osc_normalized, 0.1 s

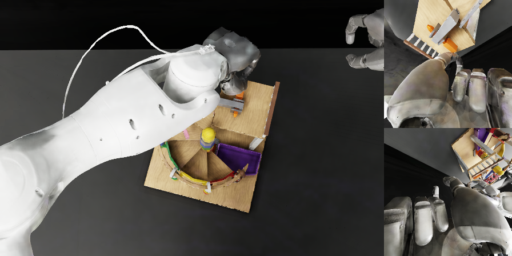R 583 -269 250, 2 26 -97, -100 6 0, 23, tips -48 -78 195, -44 -108 195, -26 -77 96, -8 -80 90, 10 -86 79. L 537 -73 205, -7 -26 -96, 97 -23 0, 0, tips -40 92 185, -40 97 186, -25 79 99, -6 81 93, 14 87 84. Camera 260 33 1030, 20 0 -98, 2 -100 0

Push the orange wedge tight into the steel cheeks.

[0.000, 0.000, 0.000, 0.000, 0.000, 0.000, 0.47, 0.000, 0.000, 0.000, 0.000, 0.000, 0.000, 0.000, 0.000, 0.000, 0.000, 0.000, 0.000, 0.000, 0.000, 0.000, -0.004, 0.001, -0.014, 0.000, 0.000, 0.000, 1.00, 0.000, 0.000, 0.000, 0.000, 0.000, 0.000, 0.000, 0.000, 0.000, 0.000, 0.000, 0.000, 0.000, 0.000, 0.000]
